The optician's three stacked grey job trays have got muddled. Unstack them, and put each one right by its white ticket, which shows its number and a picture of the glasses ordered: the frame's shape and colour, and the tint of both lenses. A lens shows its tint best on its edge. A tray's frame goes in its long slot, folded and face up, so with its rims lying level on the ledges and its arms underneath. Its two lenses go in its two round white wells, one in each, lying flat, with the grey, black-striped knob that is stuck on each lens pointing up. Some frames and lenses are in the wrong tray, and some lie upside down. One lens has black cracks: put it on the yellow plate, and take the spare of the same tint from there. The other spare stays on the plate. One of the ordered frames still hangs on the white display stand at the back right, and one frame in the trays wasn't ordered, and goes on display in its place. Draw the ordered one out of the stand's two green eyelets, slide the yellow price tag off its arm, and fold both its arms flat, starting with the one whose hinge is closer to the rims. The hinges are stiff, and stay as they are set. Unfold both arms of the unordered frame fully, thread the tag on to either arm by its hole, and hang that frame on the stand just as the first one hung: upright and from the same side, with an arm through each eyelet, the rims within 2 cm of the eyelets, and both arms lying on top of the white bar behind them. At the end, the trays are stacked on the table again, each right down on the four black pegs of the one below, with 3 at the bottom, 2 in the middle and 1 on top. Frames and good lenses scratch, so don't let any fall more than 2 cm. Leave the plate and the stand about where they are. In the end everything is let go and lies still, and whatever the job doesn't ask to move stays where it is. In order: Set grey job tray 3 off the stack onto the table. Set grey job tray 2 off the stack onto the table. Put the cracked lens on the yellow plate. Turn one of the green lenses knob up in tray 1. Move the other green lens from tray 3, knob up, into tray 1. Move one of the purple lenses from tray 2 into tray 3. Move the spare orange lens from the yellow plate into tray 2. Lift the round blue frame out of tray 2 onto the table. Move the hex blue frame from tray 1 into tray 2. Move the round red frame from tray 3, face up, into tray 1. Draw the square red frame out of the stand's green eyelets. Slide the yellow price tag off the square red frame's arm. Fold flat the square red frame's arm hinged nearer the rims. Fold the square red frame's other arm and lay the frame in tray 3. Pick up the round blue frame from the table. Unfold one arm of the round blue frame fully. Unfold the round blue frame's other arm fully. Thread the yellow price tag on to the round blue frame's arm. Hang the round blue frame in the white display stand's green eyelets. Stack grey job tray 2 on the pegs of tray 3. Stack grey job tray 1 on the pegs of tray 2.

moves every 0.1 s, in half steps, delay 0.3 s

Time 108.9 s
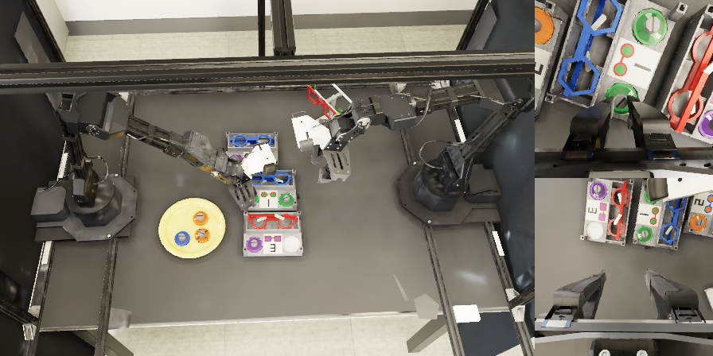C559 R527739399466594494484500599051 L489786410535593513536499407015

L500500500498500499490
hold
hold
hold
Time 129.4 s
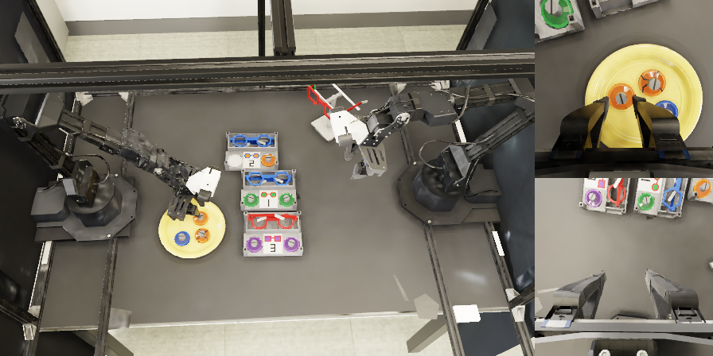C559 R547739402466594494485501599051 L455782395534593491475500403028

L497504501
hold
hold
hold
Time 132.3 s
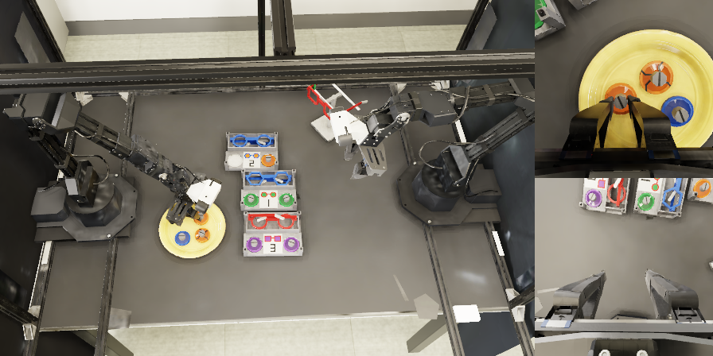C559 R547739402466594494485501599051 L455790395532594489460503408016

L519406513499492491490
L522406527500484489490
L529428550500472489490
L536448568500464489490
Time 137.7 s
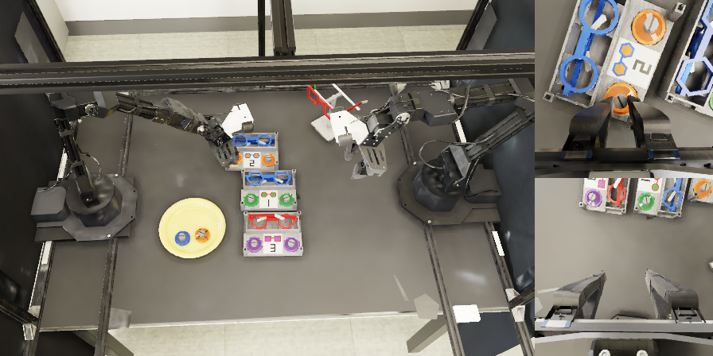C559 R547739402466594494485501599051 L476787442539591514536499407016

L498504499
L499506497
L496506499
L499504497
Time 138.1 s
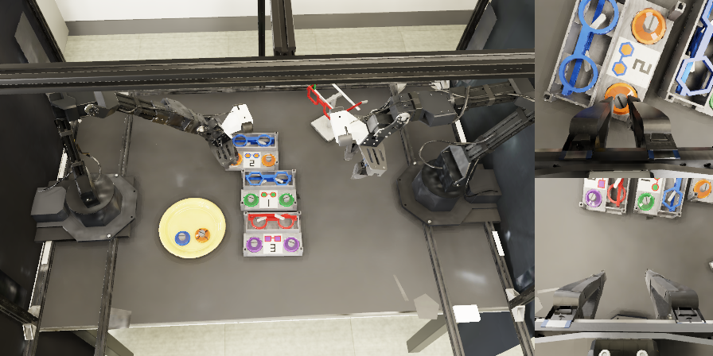C559 R547739402466594494485501599051 L476787442539591514536499407016

L497506497
L497506497
L497504497
L498504499
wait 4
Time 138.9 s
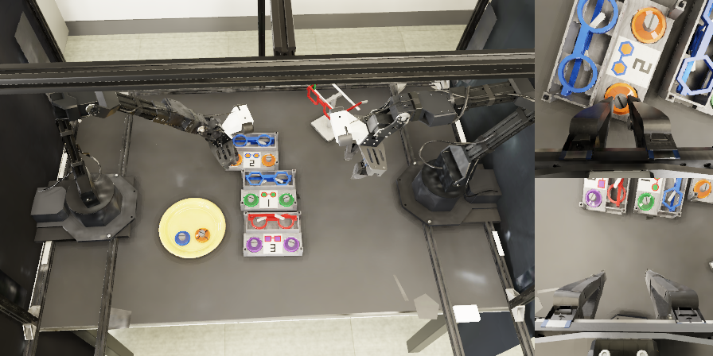C559 R547739402466594494485501599051 L476788442539591514535499406016

L498500499502500501514
L498500499500500500514
L501500498500500500511
hold
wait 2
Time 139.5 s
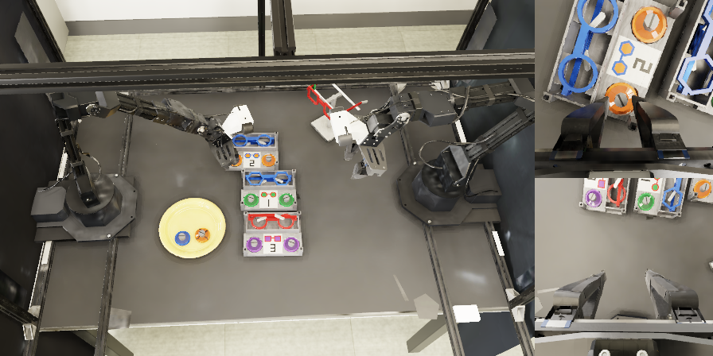C559 R547739402466594494485501599051 L476788442539591514535499406028

hold
L506474502501500496500
L511450504502500494500
L519426513503504497500
L522418521504508501500
L528434535504518512500
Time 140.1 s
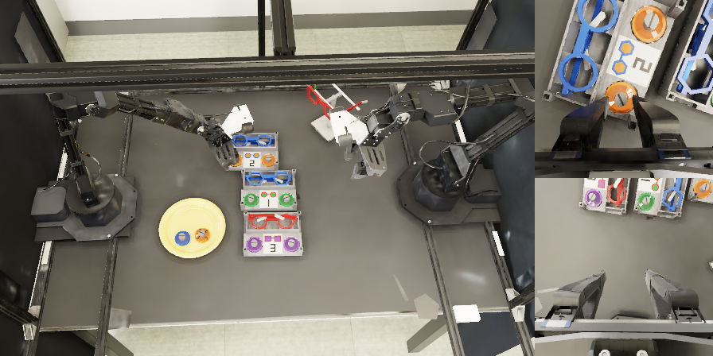C559 R547739402466594494485501599051 L476786442539591514535499406028

L532456547501526522500
L533476556498530525500
L534486554495530526500
L523492538497518516500
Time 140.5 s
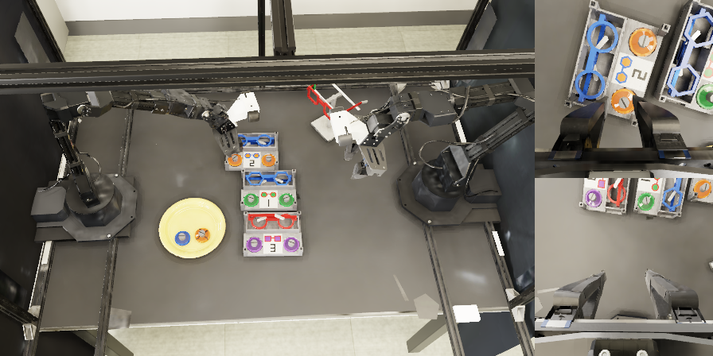C559 R547739402466594494485501599051 L480775445536593512527502404028

L522500529496516511500
L522504527495516509500
L520506528495514509500
L516502522498510506500
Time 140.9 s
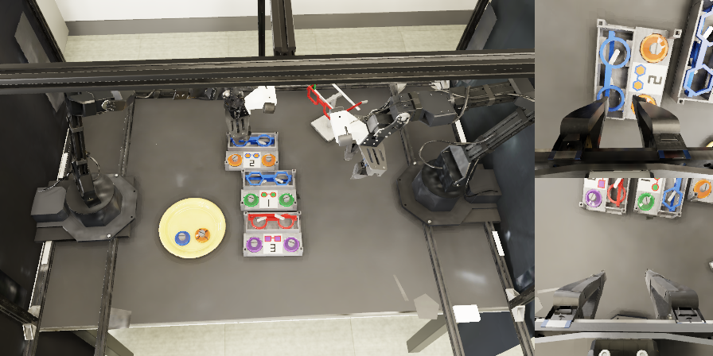C559 R547739402466594494485501599051 L484774453524597505511503401028

L512502515499506502500
L509504510
L507506509500502500500
L507506511500502500500
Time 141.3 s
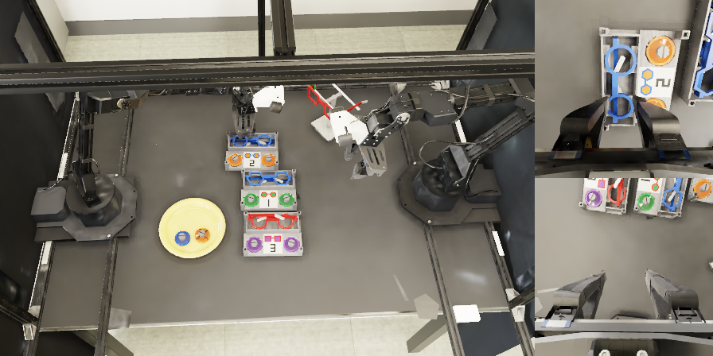C559 R547739402466594494485501599051 L487777456518598501503500400028

L507506511
L507508511500504500500
L507500511
L506494508
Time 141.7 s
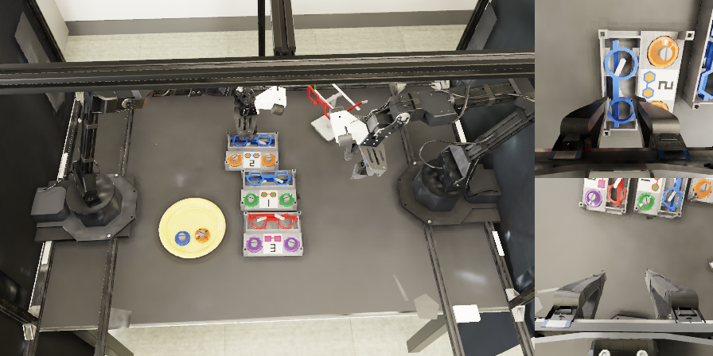C559 R547739402466594494485501599051 L487779457516599500501500400028

L504492506
L504490506
L504490506
L504490506
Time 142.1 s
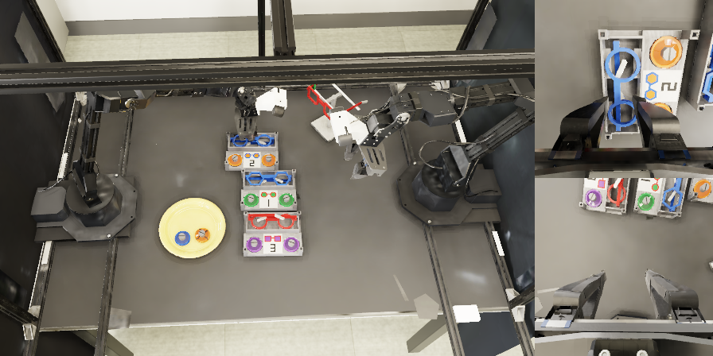C559 R547739402466594494485501599051 L488781457516599499500499400028

L502492505
L503492503
L501494503
hold
L502496501
L502496501
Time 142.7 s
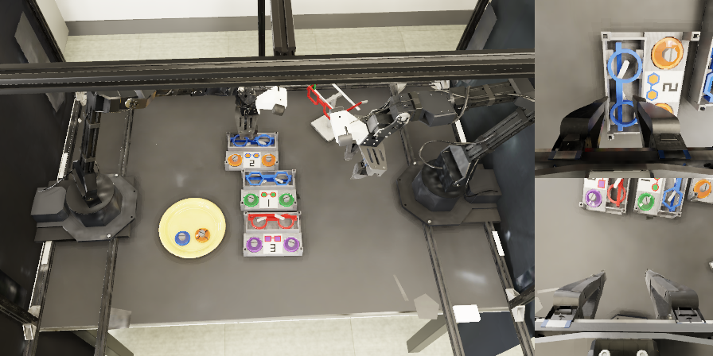C559 R547739402466594494485501599051 L488780458516599500500500400028

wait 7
L496514499500500500490
L493526495497500501490
L491534495497500503494
L489540494
L489542496
L491540497
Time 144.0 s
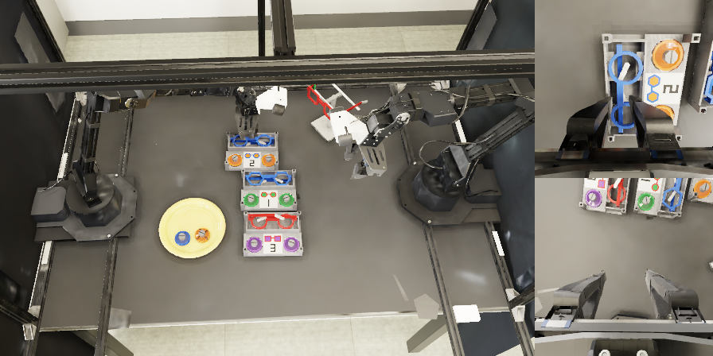C559 R547739402466594494485501599051 L488781458518598500500500400020

L491538495
L491532495
L496522501499500502500
L499512502
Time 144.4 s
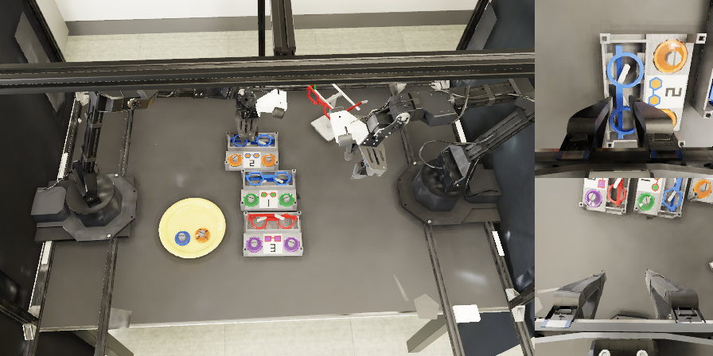C559 R547739402466594494485501599051 L488784458518598500500500400019

L498514499
L496514501
L497514501
L498514499
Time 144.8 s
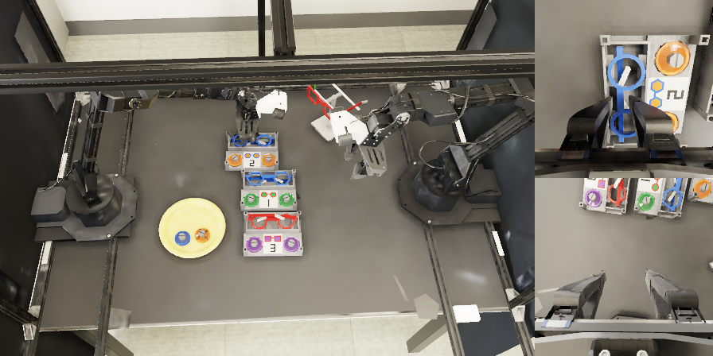C559 R547739402466594494485501599051 L489785458518598500500500400019

L496514499
L498512499
L496510501
L498508499
L497504501
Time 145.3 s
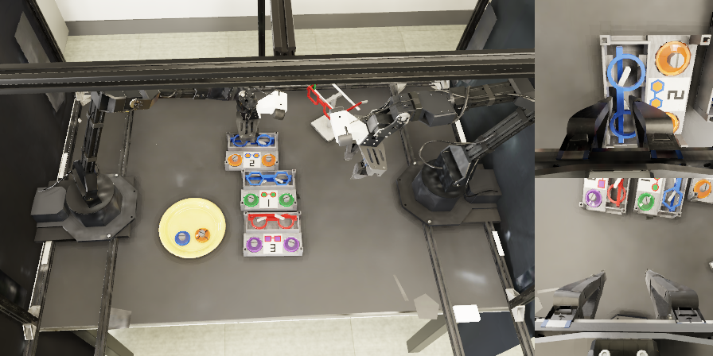C559 R547739402466594494485501599051 L489786458517598500500500400019

hold
hold
hold
L500500500500500500481
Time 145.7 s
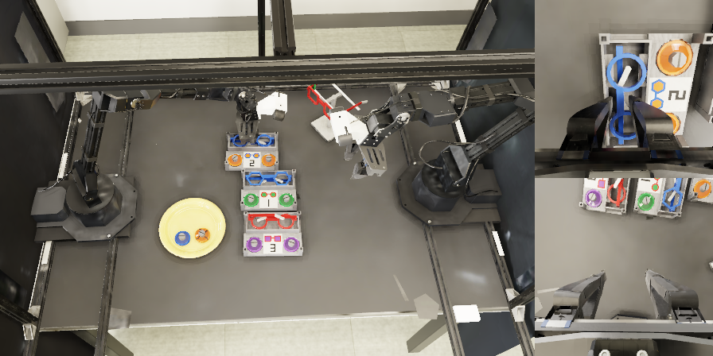C559 R547739402466594494485501599051 L488787458517599499500499400019

L500500500500500500481
L501500498501500498493
L500498500501500498493
L501500498500500500493
L506482496501500498493
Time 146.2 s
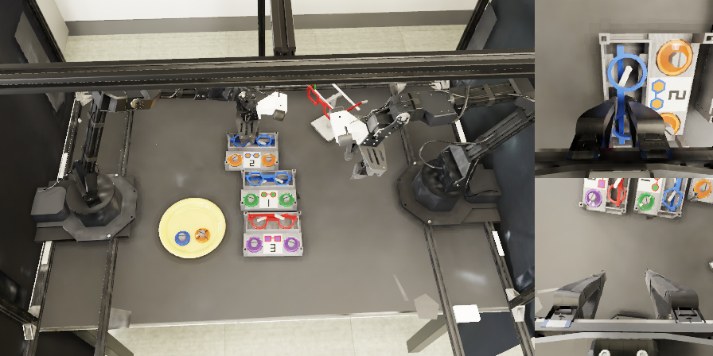C559 R547739402466594494485501599051 L488787458517599499500499400008

L515464493504502495493
L513444494504502495493
L514426496504502495493
L496416486501498496493
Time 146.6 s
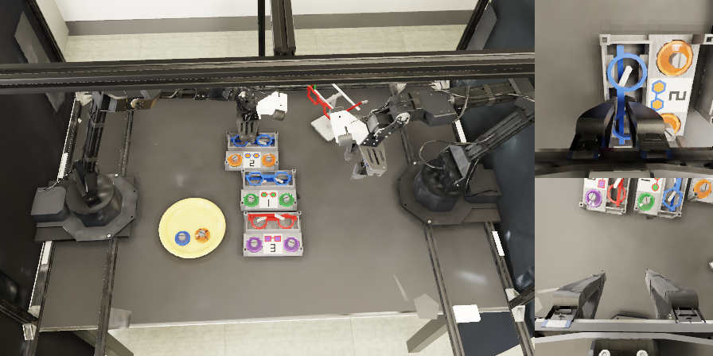C559 R547739402466594494485501599051 L489787458517599499500499400007

L480414478501494498493
L460424469501488498493
L444444461501484498493
L440460458501484498493
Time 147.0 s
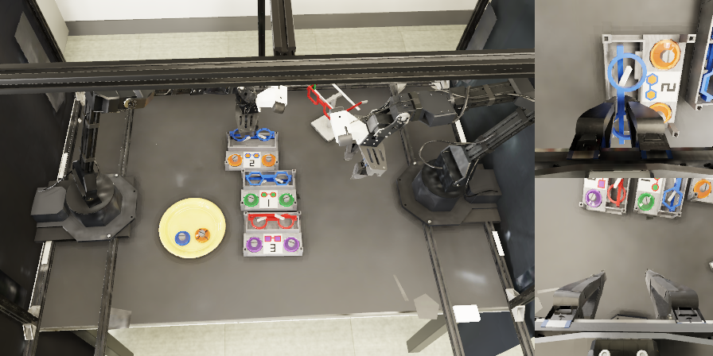C559 R547739402466594494485501599051 L488777458518598500500500400007

L436470459501482498493
L433480455501480498493
L427486453501478498493
L429496454501480498493
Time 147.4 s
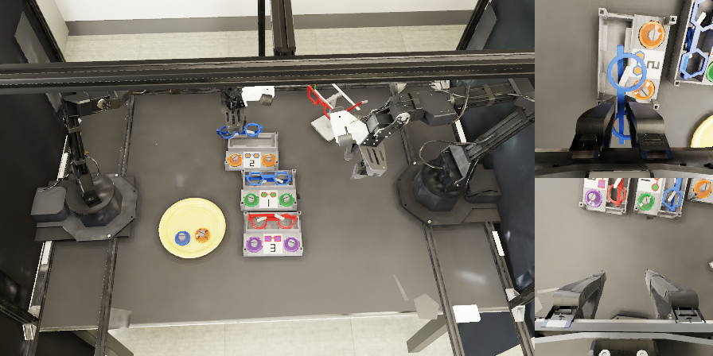C559 R547739402466594494485501599051 L479767452519598502511500401007

L427502453500480500493
L427508453500480500494
L427518455499480502494
L429526456499482502494
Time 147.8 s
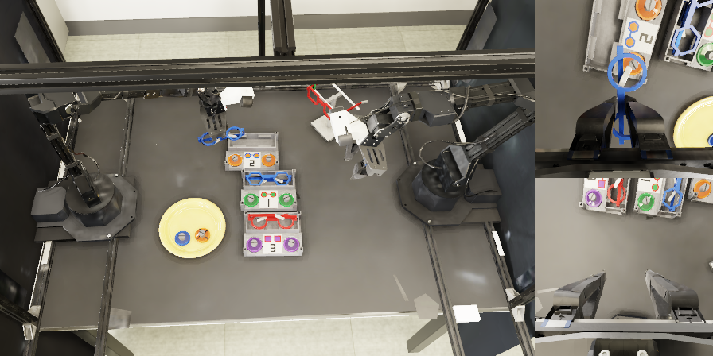C559 R547739402466594494485501599051 L466765445520598504525499403007

L430530459499482504494
L442548465498486506493
L456564470496490505493
L466566475496494505494
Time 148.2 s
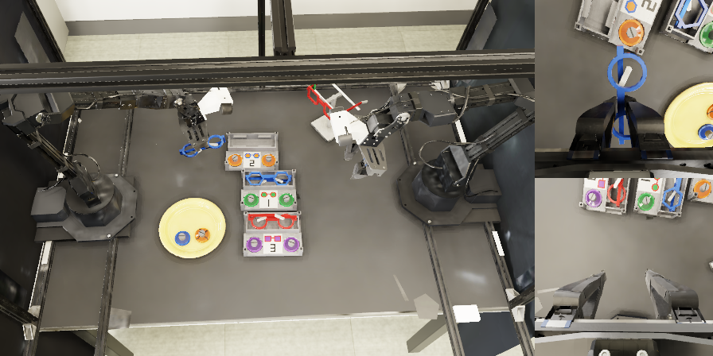C559 R547739402466594494485501599051 L454767438519598507537499407007

L478562484498496506494
L488556492
L494552494
L494544494
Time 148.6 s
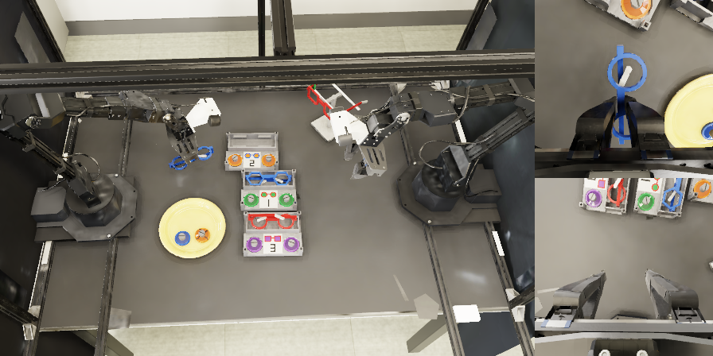C559 R547739402466594494485501599051 L446775434518598507544498410007

L494538494
L496528494
L494526494
L492526493
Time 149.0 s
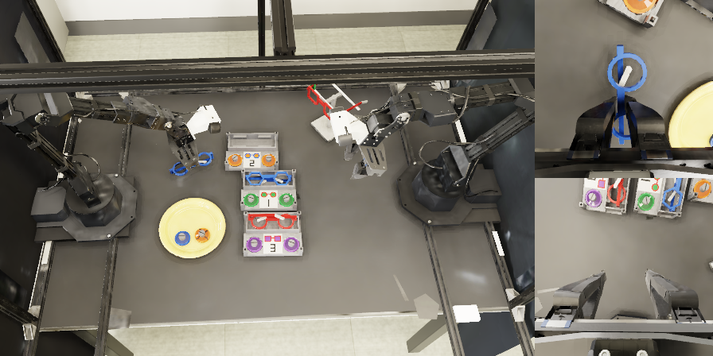C559 R547739402466594494485501599051 L446782434517598507544499410007

L494528494
L494524494
L492524493
L494522494
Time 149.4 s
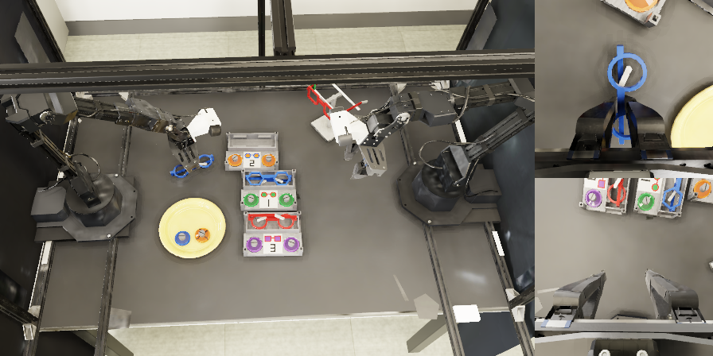C559 R547739402466594494485501599051 L446784434517598507544499410007

L492518493
L492516493
L493514491
L494512494
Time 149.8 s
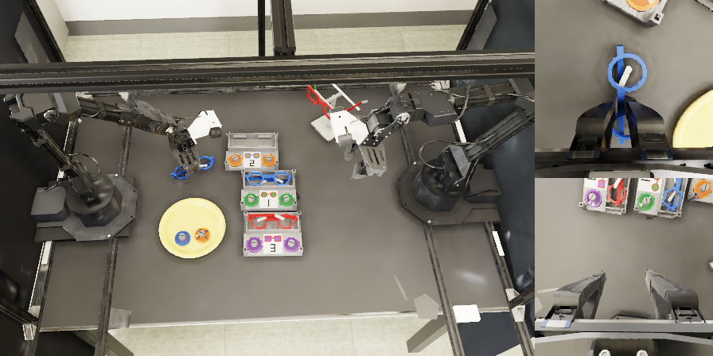C559 R547739402466594494485501599051 L446786434517598507544499410007

L492512493
L494512494
L494510494
L498506495
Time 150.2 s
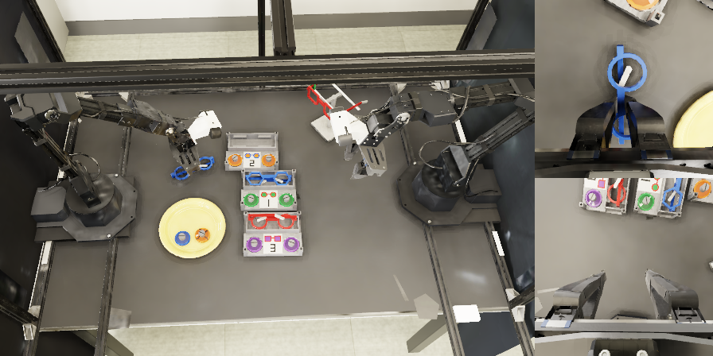C559 R547739402466594494485501599051 L446787434517598507544499410007

hold
hold
hold
hold
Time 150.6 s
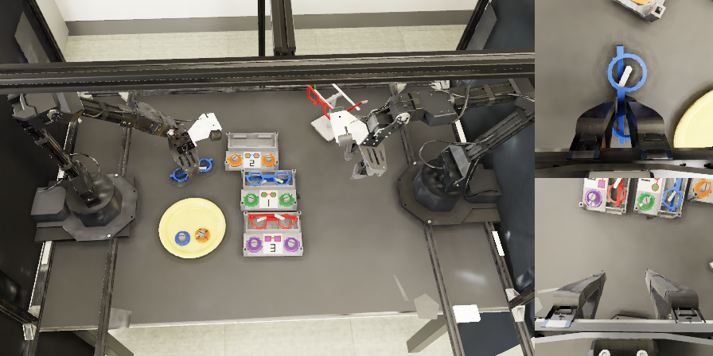C559 R547739402466594494485501599051 L445788433516599506544499410007

L498500499500500500514
L500500500500500500513
L500500500500500500510
hold
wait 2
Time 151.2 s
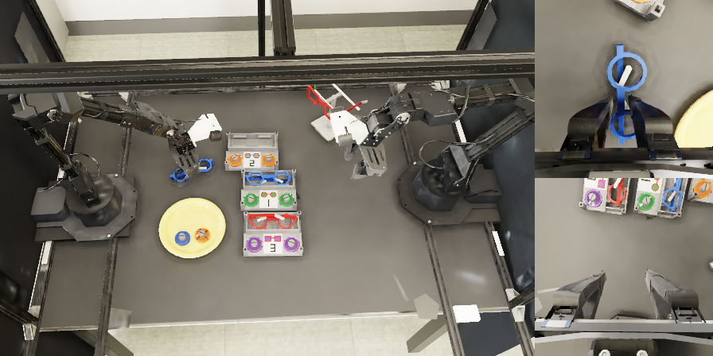C559 R547739402466594494485501599051 L445788433515599506544499410019

L507476505501500496500
L516456508503500492500
L525432507503502492500
L535420504505506493500
L554432498502514494500
L570444493502520494500
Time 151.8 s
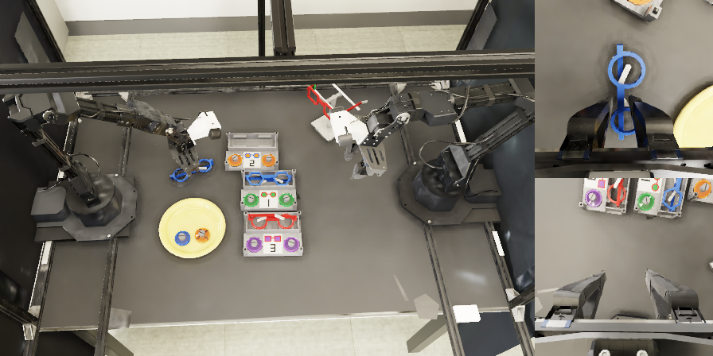C559 R547739402466594494485501599051 L446785433516598507544499410019

L568460492501520496500
L573468492503520497500
L579470492501520496500
L586470490501520496500
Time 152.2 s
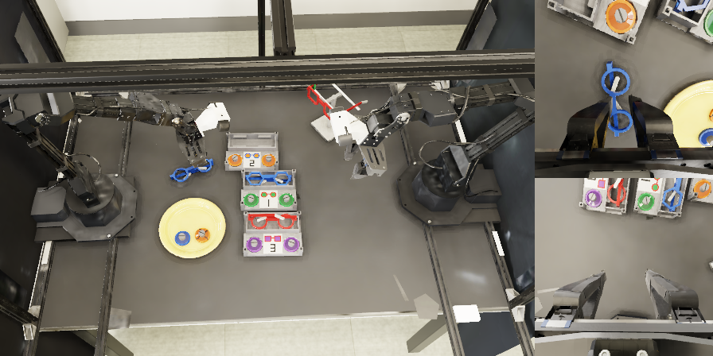C559 R547739402466594494485501599051 L454775433519598506536499407019

L588476490501520498500
L589482487500520500500
L584486489500520500500
L582492488500518500500
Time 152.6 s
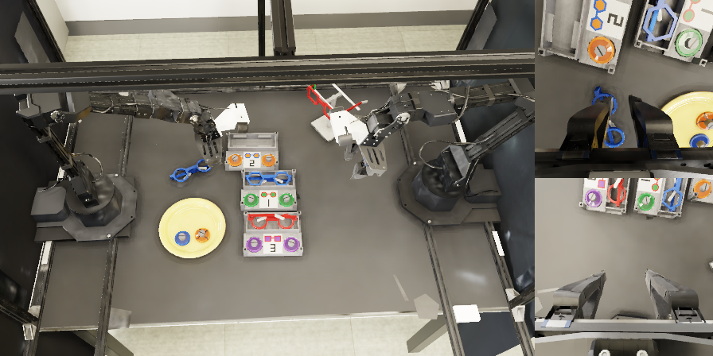C559 R547739402466594494485501599051 L467771431520598505525499403019

L584498489500518500500
L584498489500516500500
L578502489501516498500
L568504492501512498500
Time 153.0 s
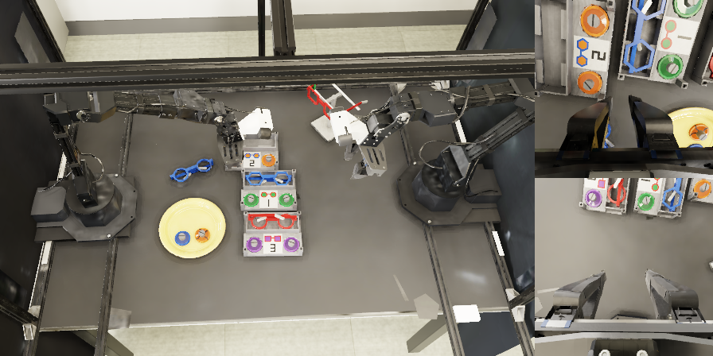C559 R547739402466594494485501599051 L480772428518598502514499401019

L560504493501510498500
L551500494501508498500
L539494497501508496500
L530496500499506496500
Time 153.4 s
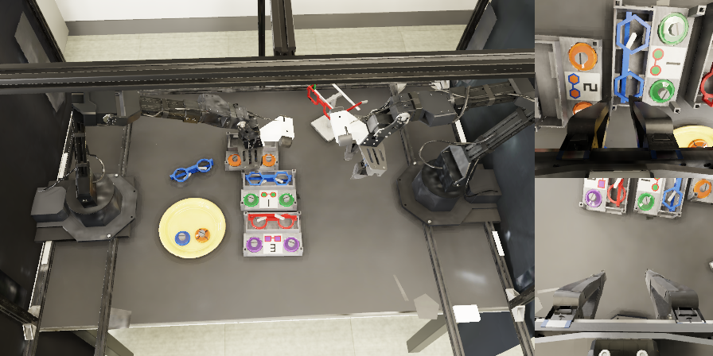C559 R547739402466594494485501599051 L492775426516599500506499400019

L523498502499504496500
L518500502
L519498500502502494500
L519498500502502494500
